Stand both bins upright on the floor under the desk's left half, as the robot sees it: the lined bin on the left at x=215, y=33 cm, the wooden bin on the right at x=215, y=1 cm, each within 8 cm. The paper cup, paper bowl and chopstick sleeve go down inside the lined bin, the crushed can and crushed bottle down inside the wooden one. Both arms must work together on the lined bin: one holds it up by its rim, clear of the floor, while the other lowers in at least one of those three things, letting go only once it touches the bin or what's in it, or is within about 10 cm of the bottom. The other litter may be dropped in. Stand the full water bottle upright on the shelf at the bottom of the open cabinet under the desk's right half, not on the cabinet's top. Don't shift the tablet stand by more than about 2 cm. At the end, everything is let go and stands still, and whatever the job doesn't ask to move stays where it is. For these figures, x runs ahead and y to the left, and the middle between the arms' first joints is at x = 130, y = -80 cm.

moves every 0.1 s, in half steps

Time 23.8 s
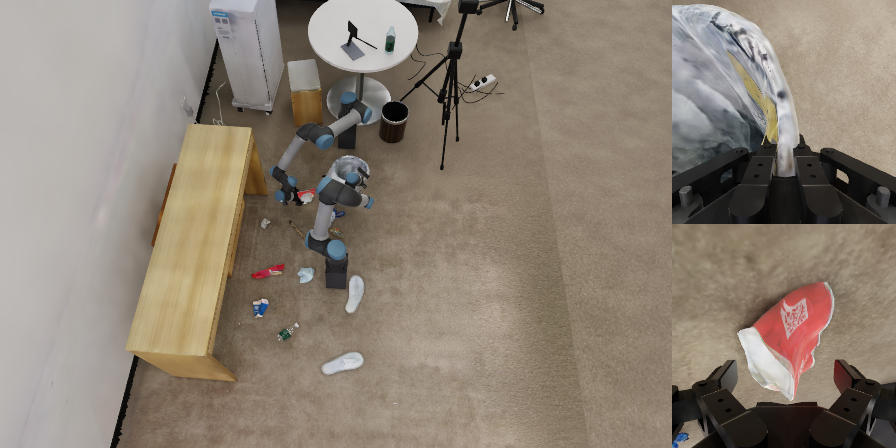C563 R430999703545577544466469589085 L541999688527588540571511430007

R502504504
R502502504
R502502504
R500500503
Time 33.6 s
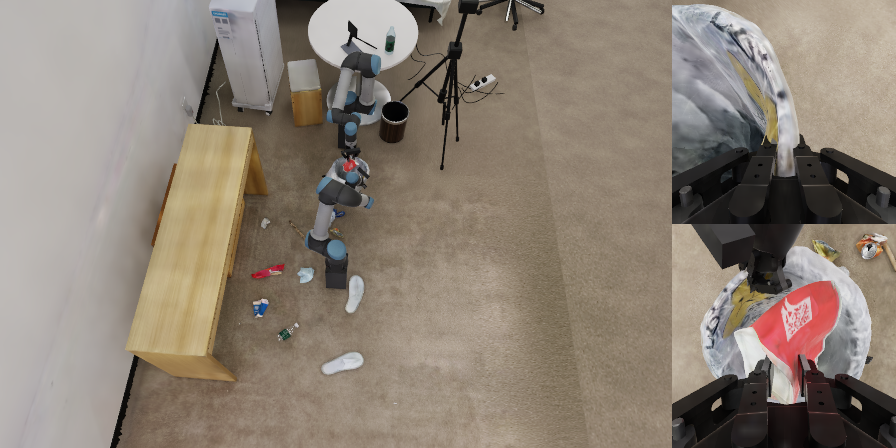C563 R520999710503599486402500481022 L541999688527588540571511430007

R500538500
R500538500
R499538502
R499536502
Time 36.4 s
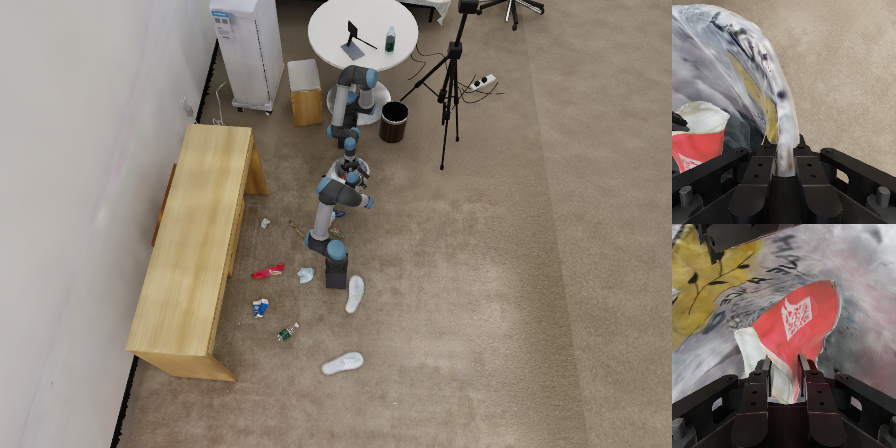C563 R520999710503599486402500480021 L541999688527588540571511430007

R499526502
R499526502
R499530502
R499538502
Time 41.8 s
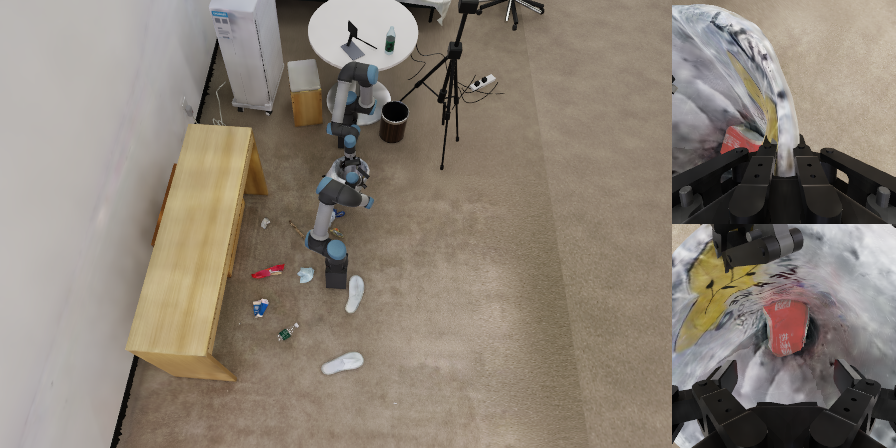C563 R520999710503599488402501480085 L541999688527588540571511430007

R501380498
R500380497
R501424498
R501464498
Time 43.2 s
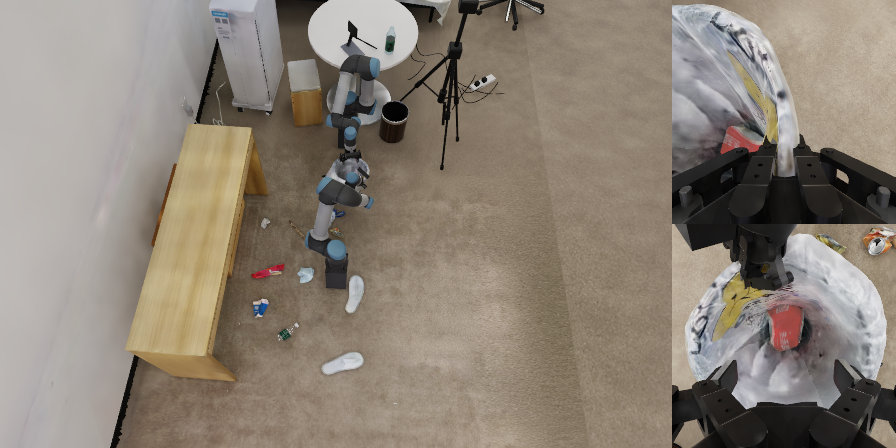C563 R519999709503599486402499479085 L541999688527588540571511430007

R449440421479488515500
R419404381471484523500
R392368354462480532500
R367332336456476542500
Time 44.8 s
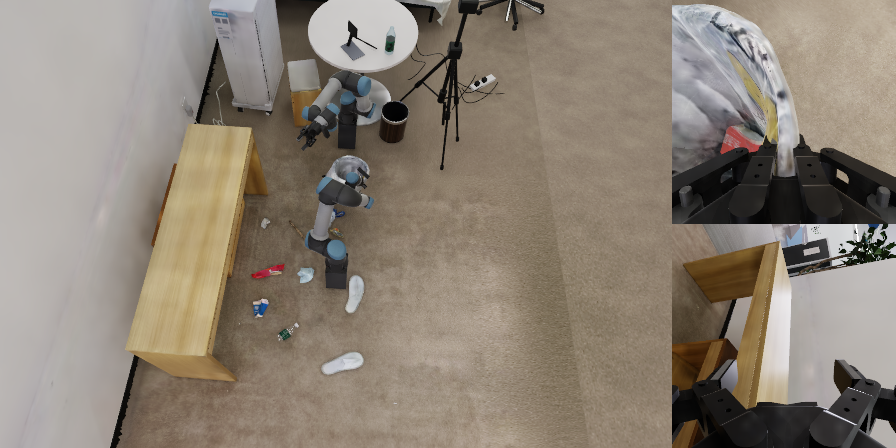C563 R444999652435519426476403496085 L541999688527588540571511430007

R421302556480522555500
R407242590474530573500
R427280606478534563500
R447318610481534553500
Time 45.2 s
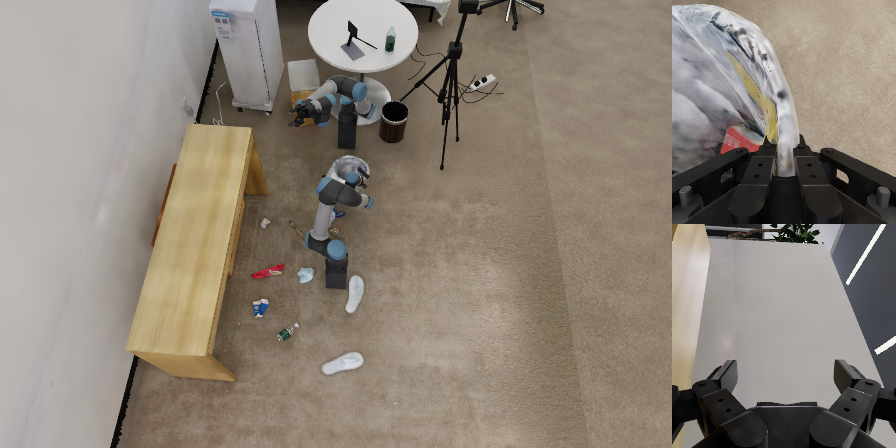C563 R430995668423479439518402512085 L541999688527588540571511430007

R464354607482532544500
R474392593485528534500
R482426571489522525500
R486462542495514514500
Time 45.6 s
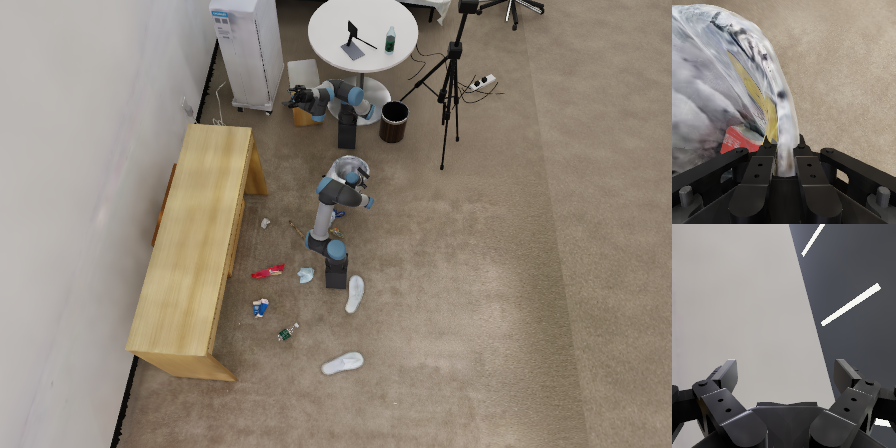C563 R427975684421458454539409516085 L541999688527588540571511430007

R491490516498506506500
R493504500
R495506496
R494506495
R494506495
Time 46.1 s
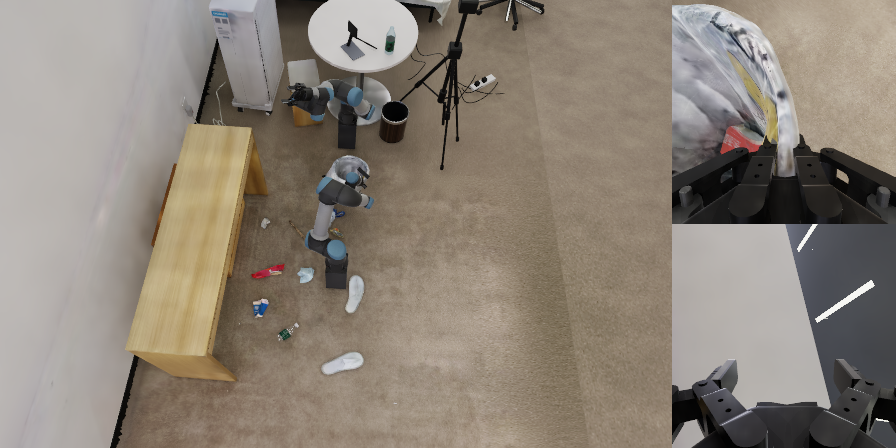C563 R427973686422456457542411516085 L541999688527588540571511430007

R495506496
R497504498
R497504498
hold
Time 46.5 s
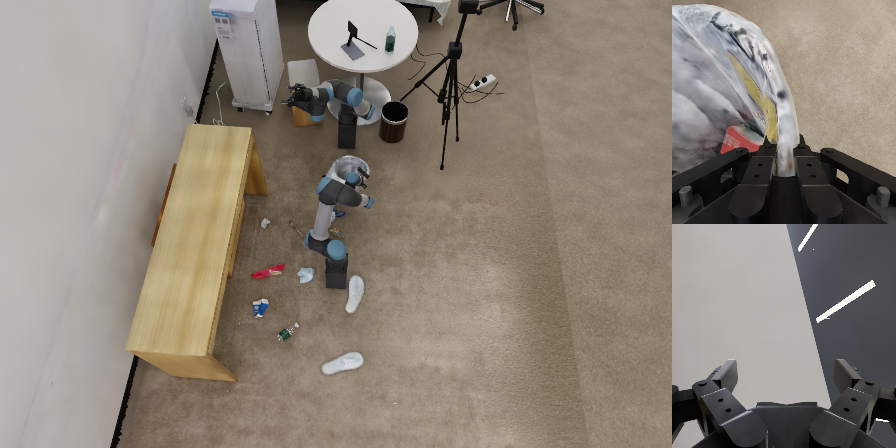C563 R426974686421456457542410516085 L541999688527588540571511430007

R503488512499502504500
R516450546493506512500
R538398597484512528500
R566350657474520543500
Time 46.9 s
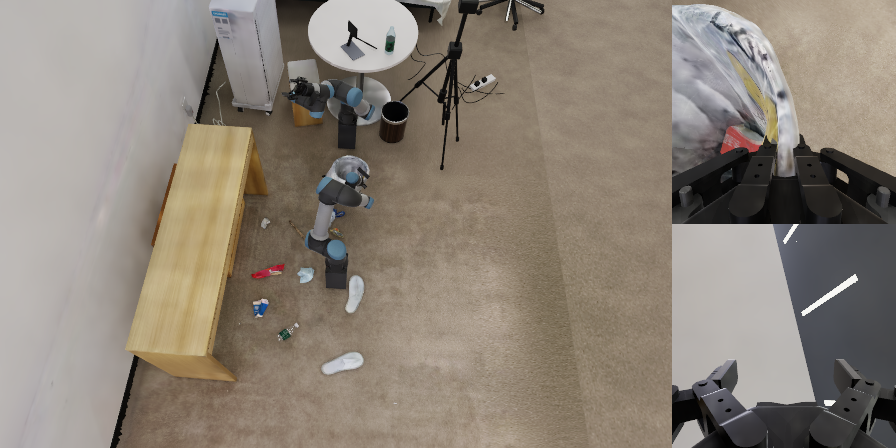C563 R430963697425445463552417518085 L541999688527588540571511430007

R596326714464530556500
R572384655474522538500
R596390684469528542500
R630394732461538550500
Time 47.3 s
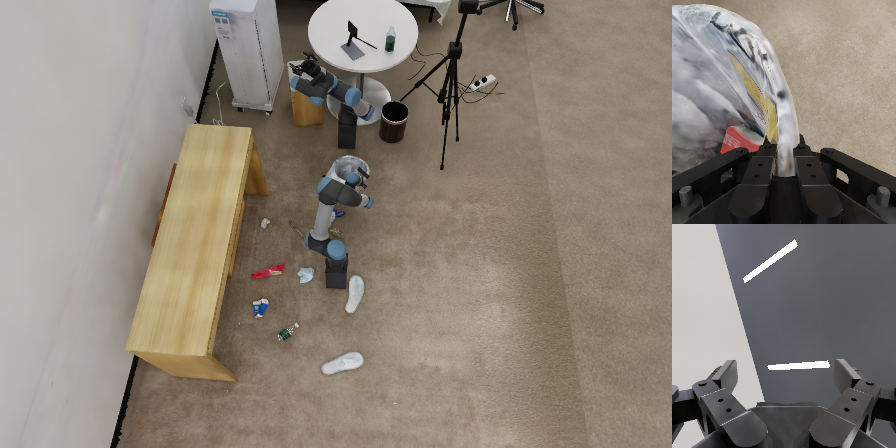C563 R446939730440421489576439521085 L541999688527588540571511430007

R618408708465534544500
R630444715461538543500
R665472752450548548500
R649476723455542541500
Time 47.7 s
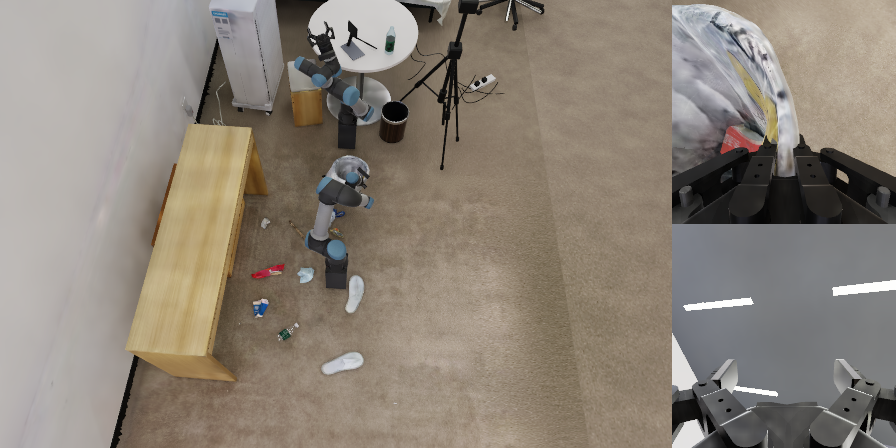C563 R473928774469409527595470510085 L541999688527588540571511430007

R654516712452542534500
R677556729443546537500
R652556696449542532500
R643586670449538529500
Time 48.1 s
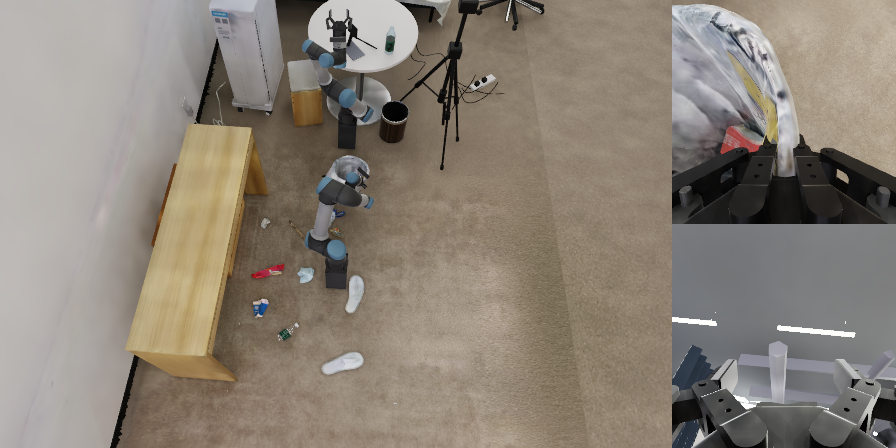C563 R500936810498419559599491490085 L541999688527588540571511430007

R642614661441538526500
R626602642448532524500
R602608607453526517500
R596622595450524518500
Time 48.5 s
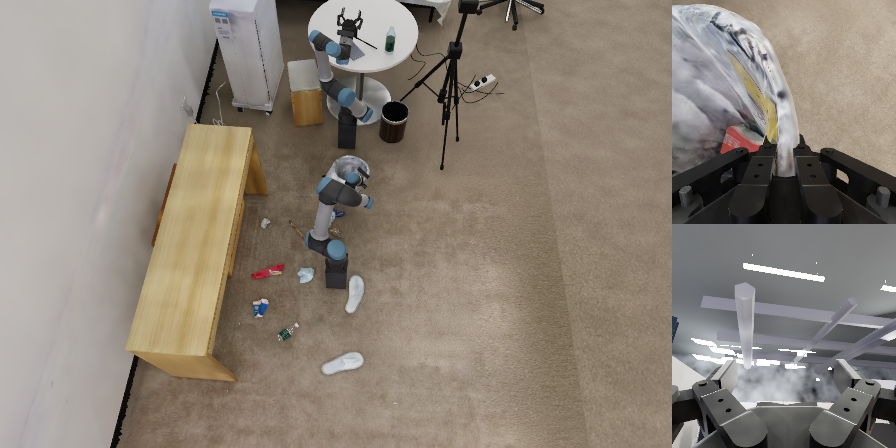C563 R521956834521443580596498473085 L541999688527588540571511430007

R612654607439528522500
R576620568454520516500
R546574539471512509500
R521532518488504503500
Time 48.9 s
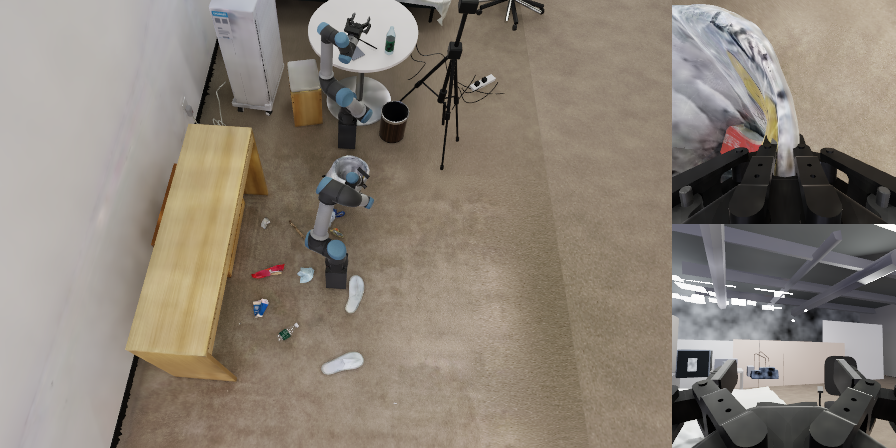C563 R534976846535469588593498462085 L541999688527588540571511430007

R506508505
R505502504
hold
hold
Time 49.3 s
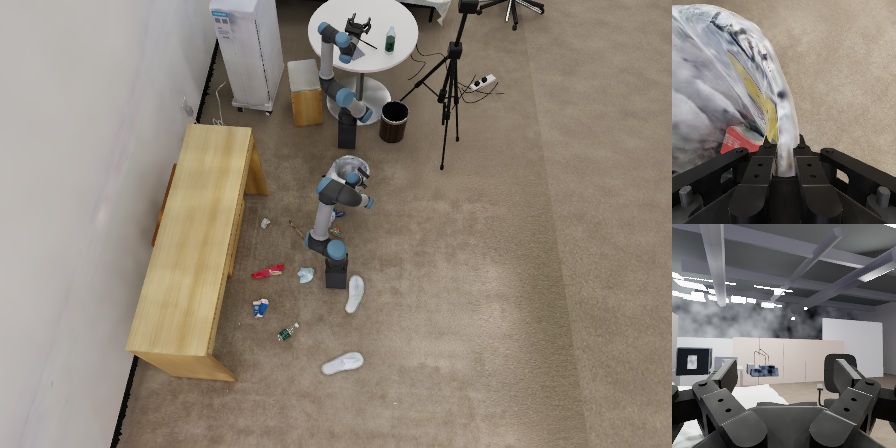C563 R535977846535470589593498462085 L541999688527588540571511430007

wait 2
L482498501500496500494
L427492501500488500494
L350484494501476498494
L278476478501464498494
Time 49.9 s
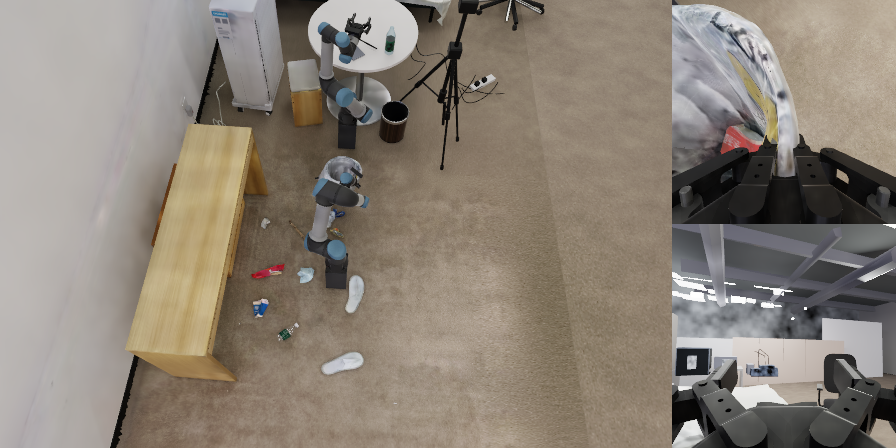C563 R535977846535470588593498462085 L524999687523588542577510437007

L231472451501454498494
L204470417501448498494
L309478436501466498494
L313478413502464497494
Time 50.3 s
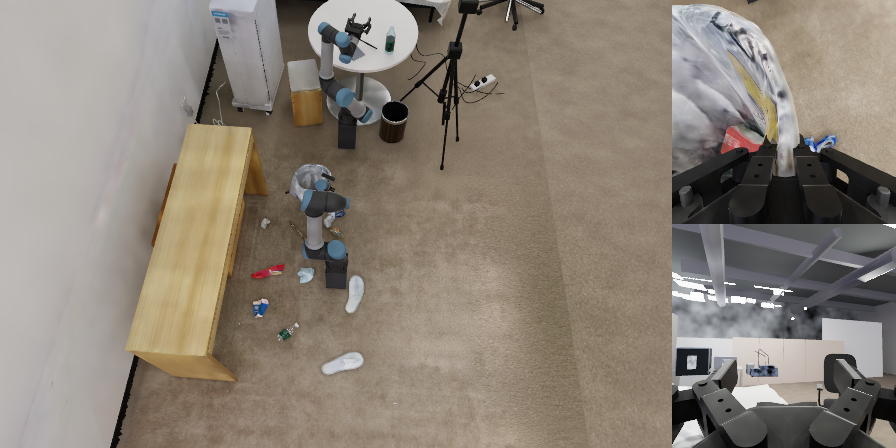C563 R535977846535470588593498462085 L480999675512587547591510460007

L304480381502460497494
L328482393503464500494
L355484386503466500494
L365486373503464500494
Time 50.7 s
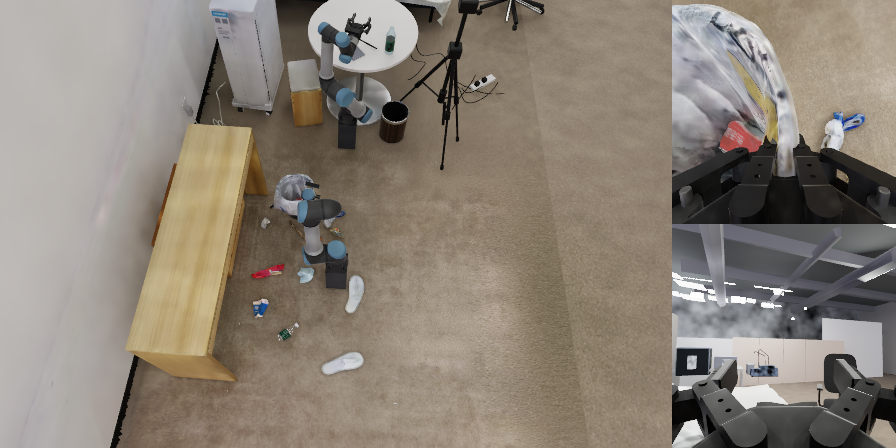C563 R535977846535470588593498462085 L455999659503587549597509478007

L341486334501456498494
L391490368503466500494
L437492414503478500494
L474496461503490500494
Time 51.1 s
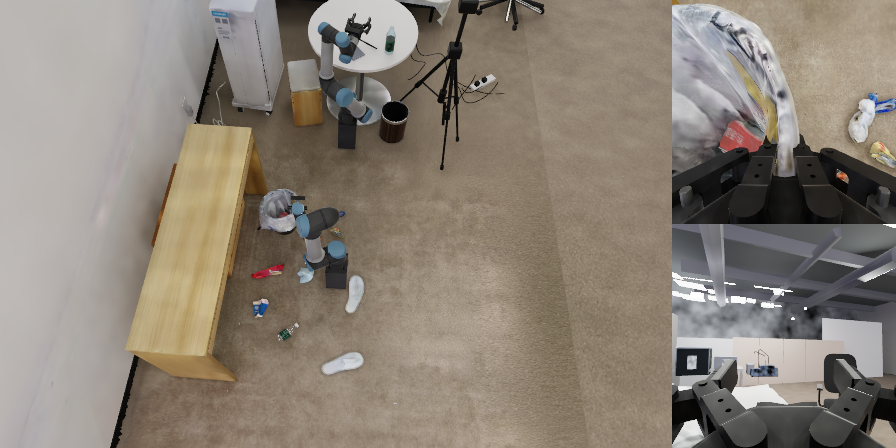C563 R535977846535470588593498462085 L432999634492586550600509501007

L494496488
hold
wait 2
L490498493500498500494
L464496478500490503494
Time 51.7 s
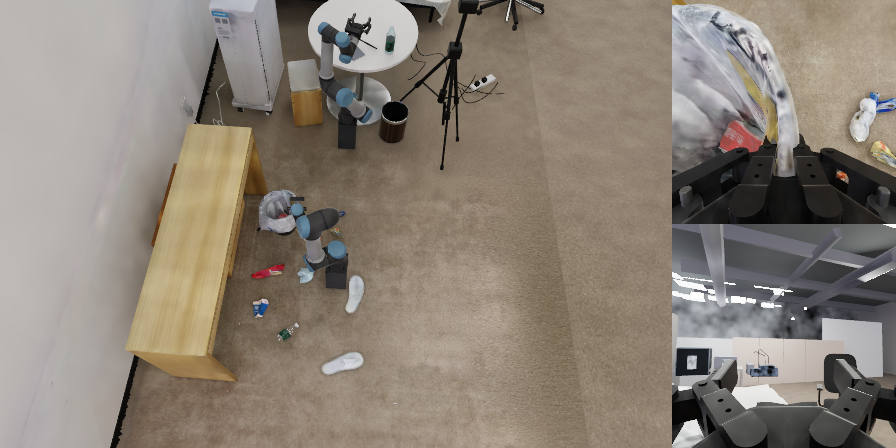C563 R535977846535470588593498462085 L430999632491586550600509503007

L424496452502480504494
L385494423502468507494
L359494391502460507494
L346494362501454508494
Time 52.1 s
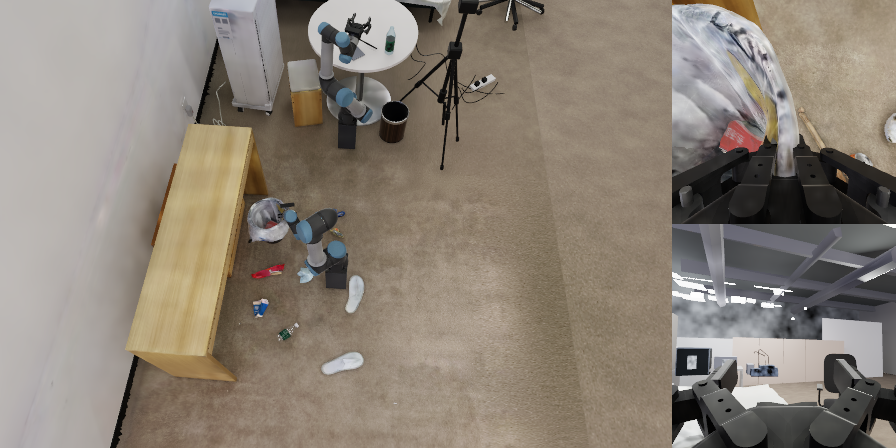C563 R535977846535470588593498462085 L409999617478585548597512523007

L341496331498448509494
L347496306498446509494
L364496286498444509494
L386496277498446509494
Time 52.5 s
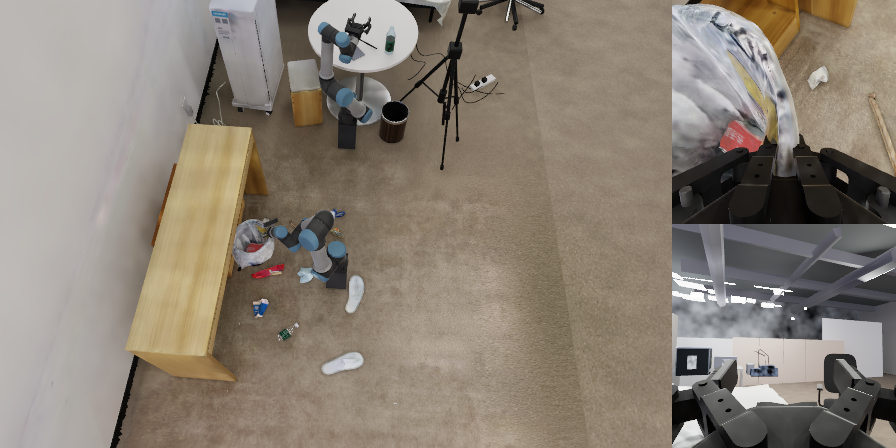C563 R535977846535470588593498462085 L386999586461584538585517550007

L412498279496450509494
L435498294497454508494
L460498322495462506494
L476498361496470505494
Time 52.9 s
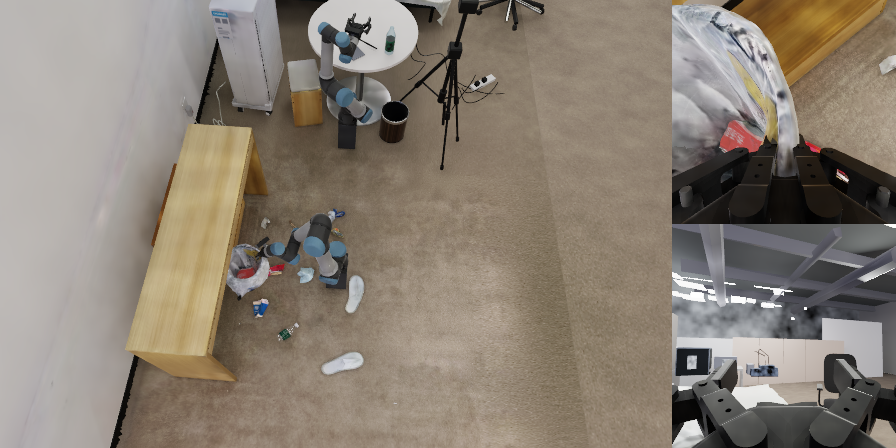C563 R535977846535470588593498462085 L373999545446582521564522574007

L487500413498482503494
L493502462500492500494
L494502491
L496502499
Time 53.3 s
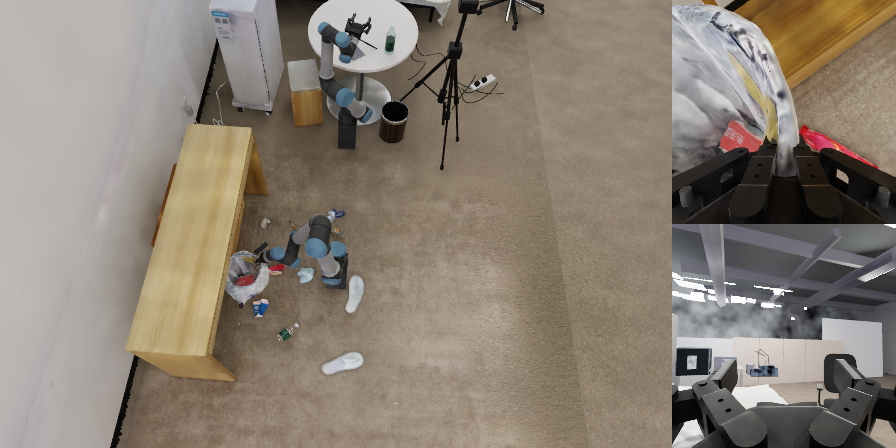C563 R535977846535470588593498462085 L372999537445582518559523577007

L496500499
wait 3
L494502498
L478502493500496500494
L452502487500492500494
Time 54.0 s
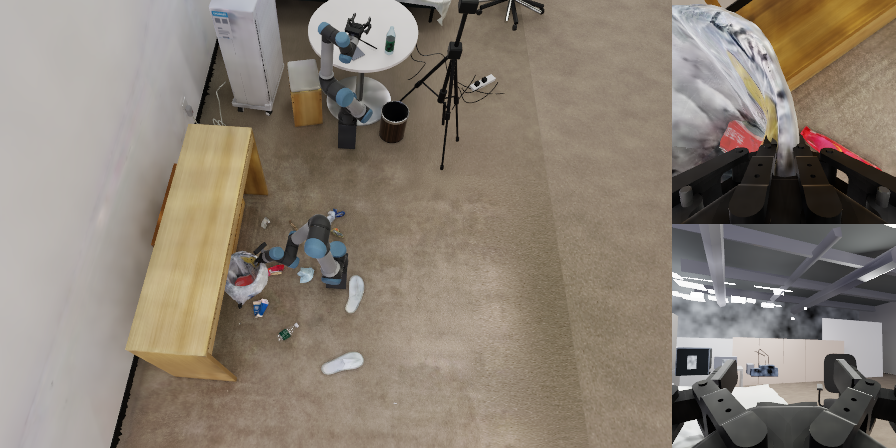C563 R535977846535470588593498462085 L369999537445581517558523578007

L425504480501488498494
L404508469502484497494
L384510459504480495494
L369514449502478494494
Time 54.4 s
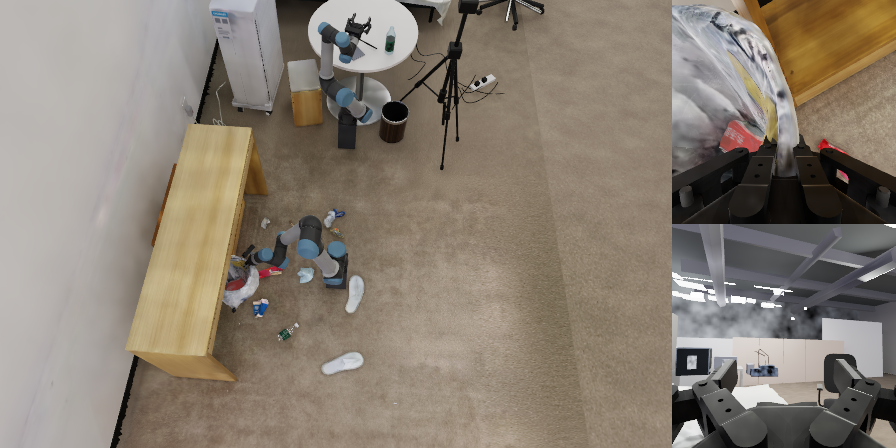C563 R535977846535470588593498462085 L354999532444582514552521583007

L359520436502476494494
L354528422502474494494
L349534409504472495494
L349540399504470495494
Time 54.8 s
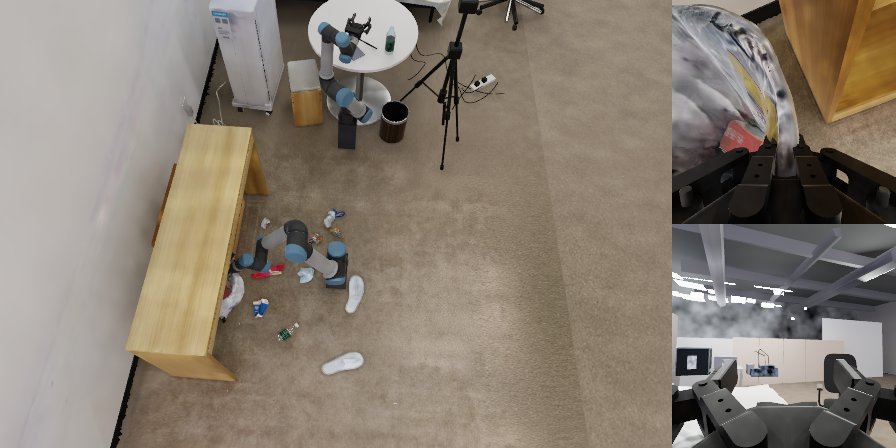C563 R535977846535470588593498462085 L327999519446584506539518590007

L354546388504470495494
L364552378504468495494
L375556369504468495494
L389562367504468495494
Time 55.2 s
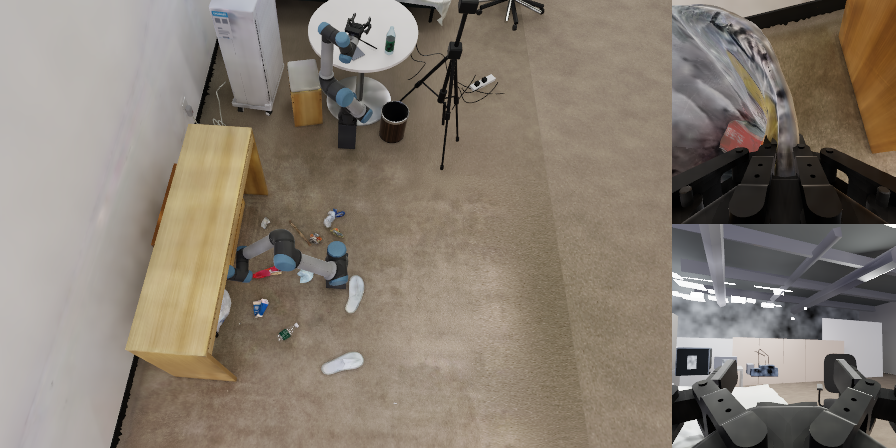C563 R535977846535470588593498462085 L298999495448585497518515597007

L403564365504472495494
L419566366504472495494
L434564370504474495494
L449562381504474495494
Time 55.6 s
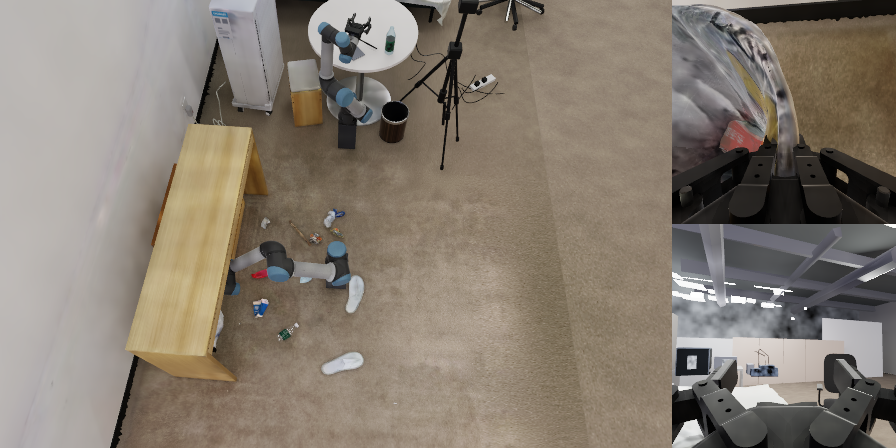C563 R535977846535470588593498462085 L283999471451587490502512599007

L460556392504478498494
L473552405504482498494
L482542423501486498494
L490532443501488498494
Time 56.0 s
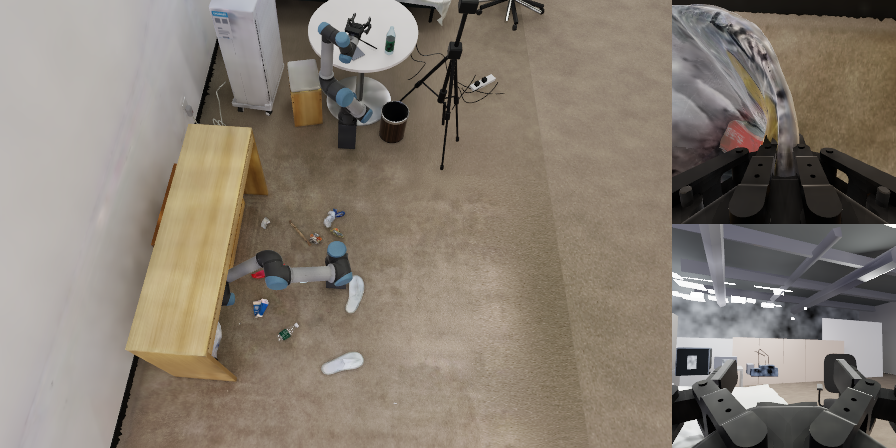C563 R535977846535470588593498462085 L278999455453587486491511599007

L496522465501492498494
L499512484
L501508496
L503506500
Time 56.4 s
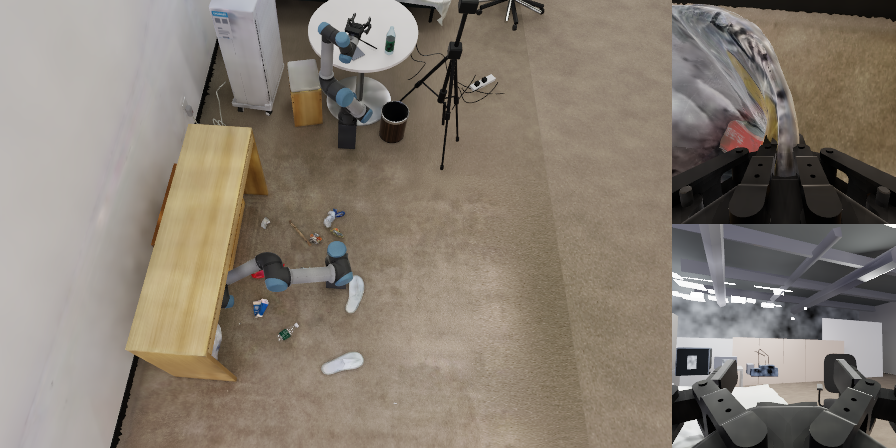C563 R535977846535470588593498462085 L278999451454587486488510599007

L503504500
L503504500
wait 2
L500504500
L500506500
L500508500
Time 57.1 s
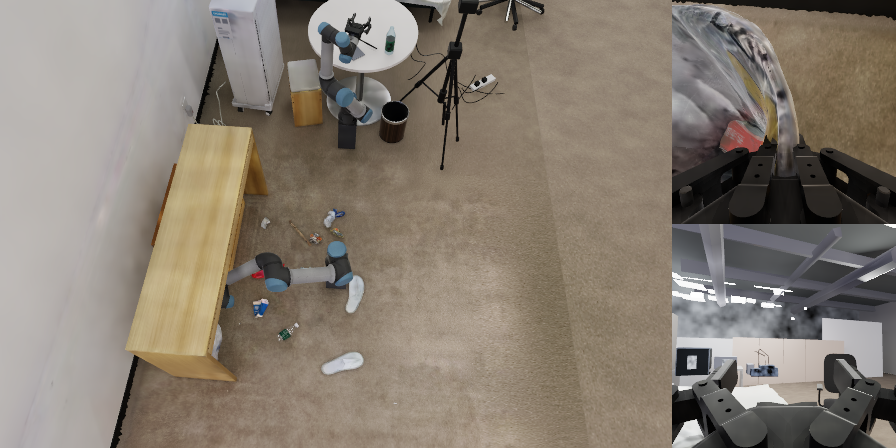C563 R535977846535470588593498462085 L278999451454588486488510599007

L500506500
L500506500
L500506500
L500506500
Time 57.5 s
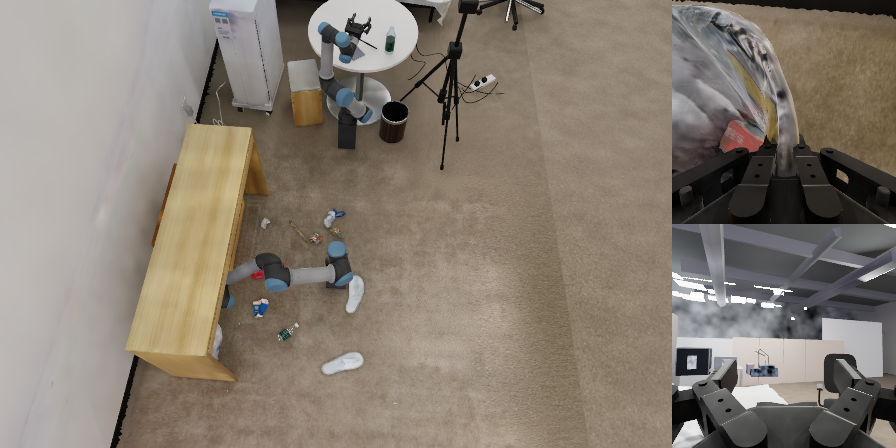C563 R535977846535470588593498462085 L278999451454588486488510599007

L500508500
L500508500
L500508500
L500506500
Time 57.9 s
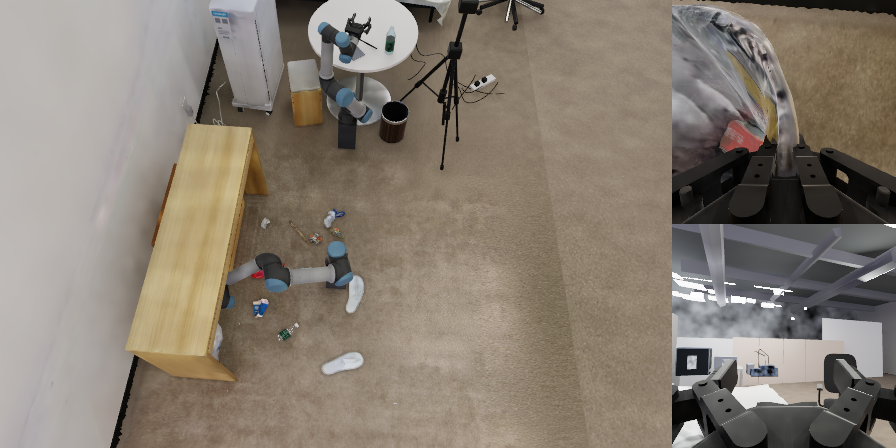C563 R535977846535470588593498462085 L278999451454588486488510599007

L498506499
L498506499
L498506499
L500506500
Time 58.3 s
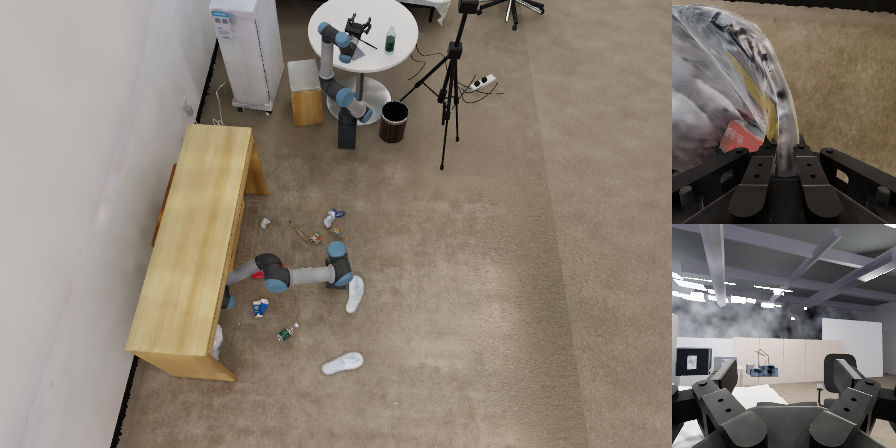C563 R535977846535470588593498462085 L278999451454588486488510599007

L500506500
L500500500
hold
hold
hold
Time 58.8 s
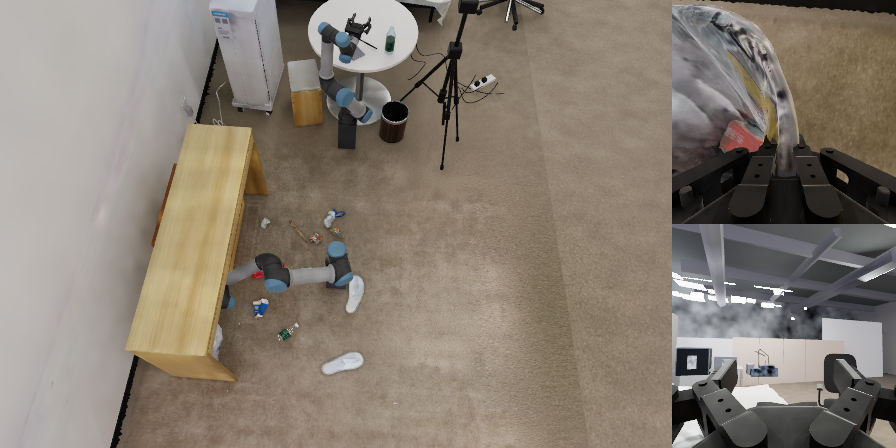C563 R535977846535470588593498462085 L278999451454587485488510599007

L500500500500500500540
L500500500500500500540
L500500500500500500540
L500500500500500500540
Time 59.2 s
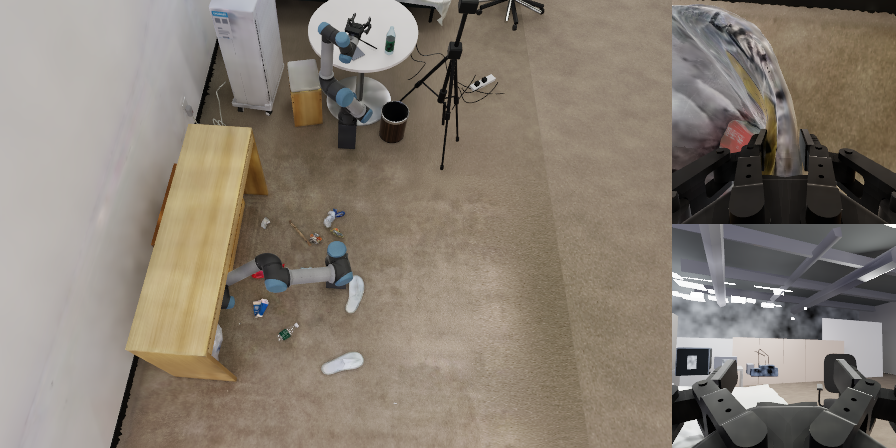C563 R535977846535470588593498462085 L278999451454587486488510599035

L500456500500500500540
L500414500500500500540
L500380500500500500534
L500376500500500500522
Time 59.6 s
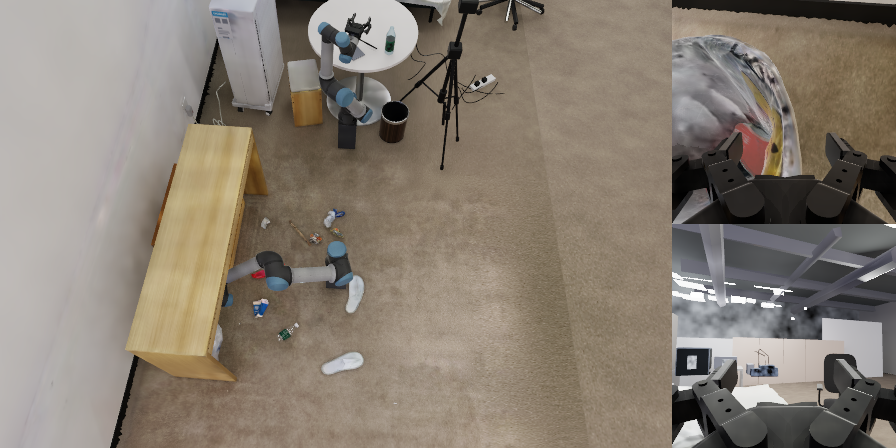C563 R535977846535470588593498462085 L278999451454588486488510599079

L500416500499500502511
L498454499
L497484500
L497486500
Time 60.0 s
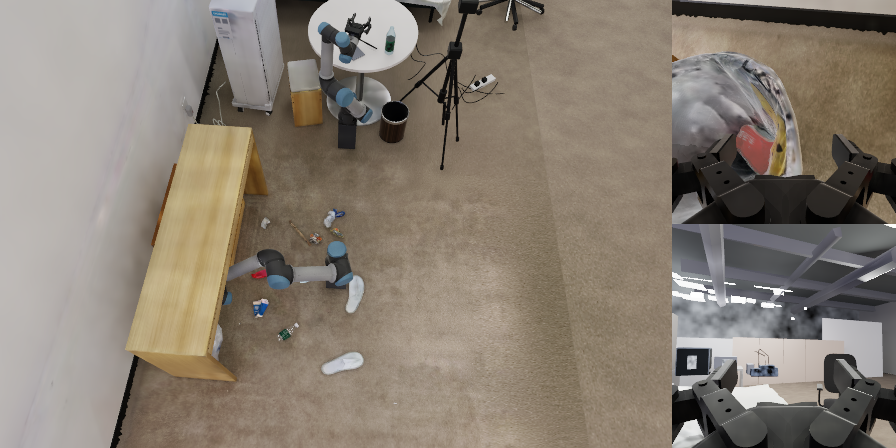C563 R535977846535470588593498462085 L278999451454588485488510599085

L497486500
L497486500
L497488500
L497492500
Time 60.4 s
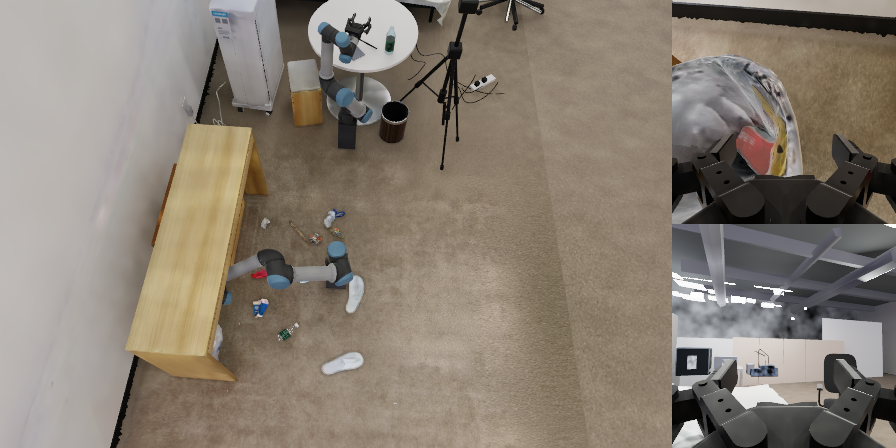C563 R535977846535470588593498462085 L278999451454587485488510599085

L499496502
hold
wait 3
L504498508501500498500
L519498531504496498500
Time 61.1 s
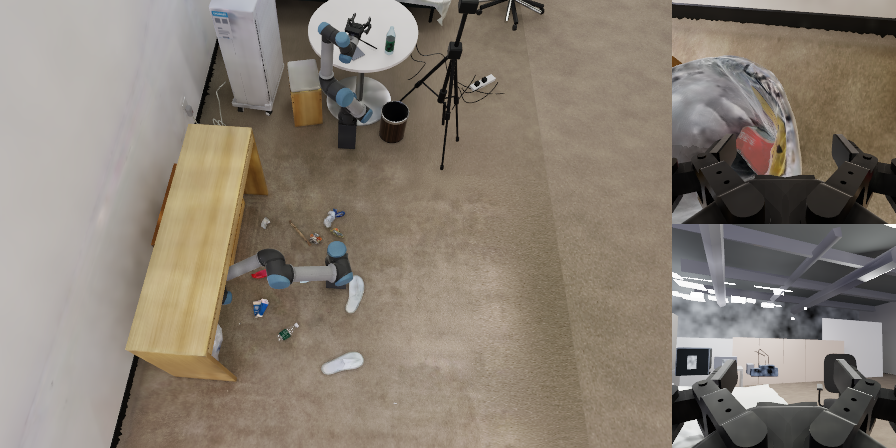C563 R535977846535470588593498462085 L278999452454588485488510599085

L541496562508492496500
L565496590509488494500
L585494604510486493500
L601496609510486493500
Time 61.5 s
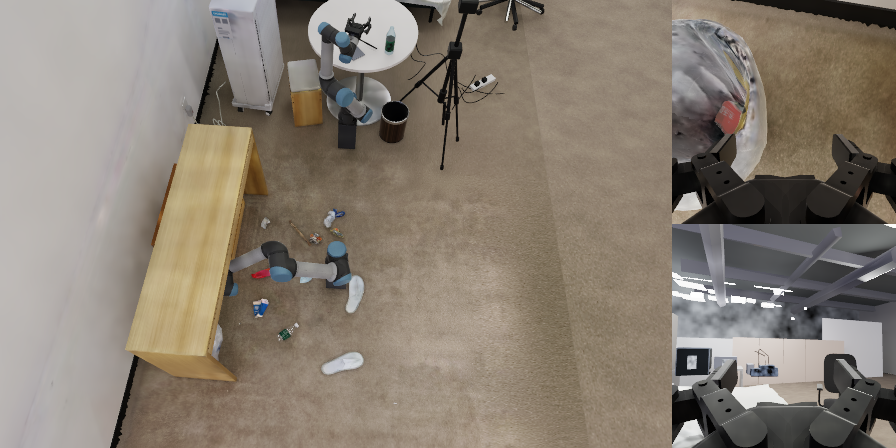C563 R535977846535470588593498462085 L291999468458590487481505598085

L609496605509486494500
L607498591508486493500
L591500572505488494500
L561502545504492495500
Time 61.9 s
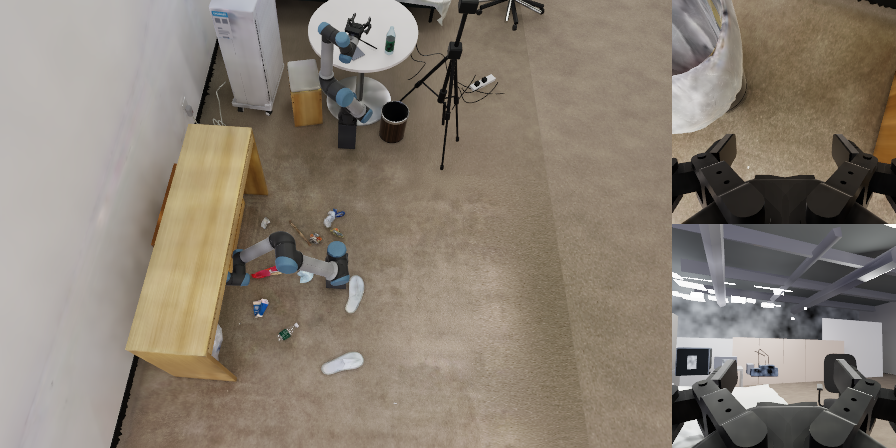C563 R535977846535470588593498462085 L309999483463592488473502596085

L529502521
L509502504
hold
hold
L502504501
L502504501
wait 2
L513540539505502494500
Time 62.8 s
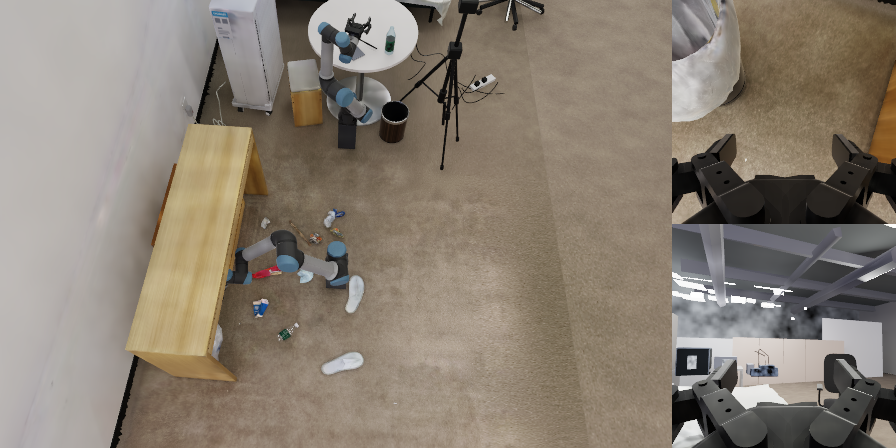C563 R535977846535470588593498462085 L311999486464592488473501596085

L556628640516504475500
L629732756529504450500
L610684702524502458500
L666694713519500447500
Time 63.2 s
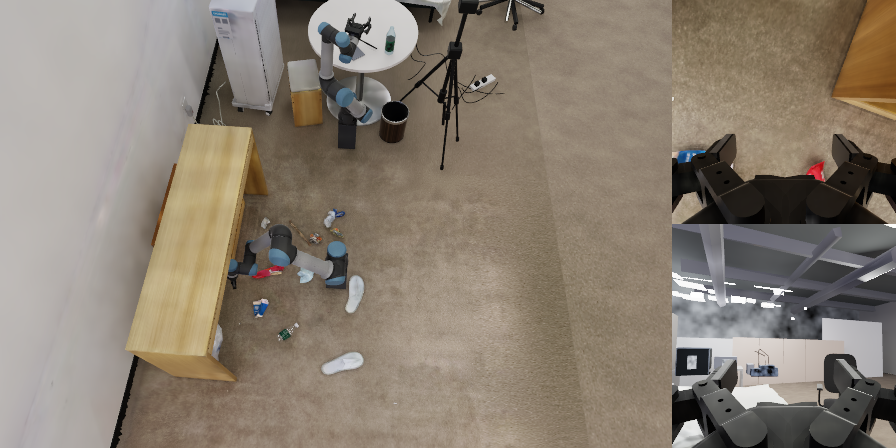C563 R535977846535470588593498462085 L328999520486599502474494596085

L724694712515500436500
L701670682511500444500
L680616623503498455500
L633576573498498469500
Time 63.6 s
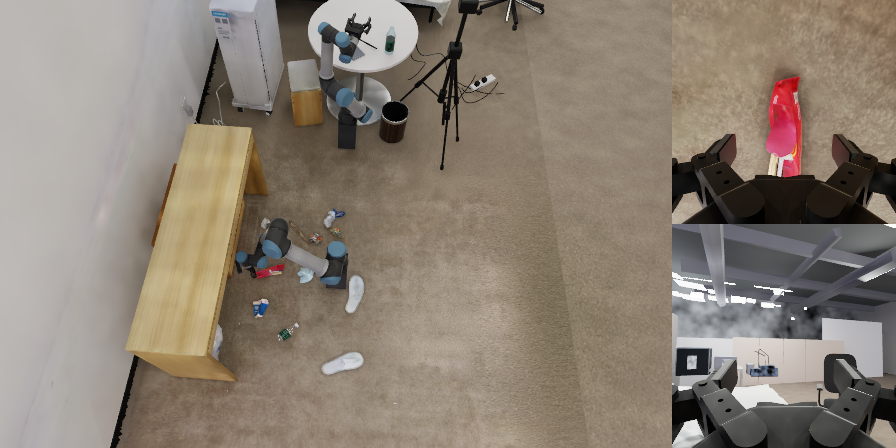C563 R535977846535470588593498462085 L357999547513599508472496596085

L612562557499498472500
L531522512500498490500
L506508499
L506510499
